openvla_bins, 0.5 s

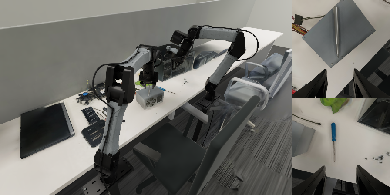R 195 -209 996, -28 64 72, 54 -51 67, 49. L 17 -64 866, 5 59 81, 99 8 -11, 42. Camera 647, 0 -79 -61

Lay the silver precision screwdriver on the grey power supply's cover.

128 128 128 128 128 128 130 128 129 121 127 129 128 110
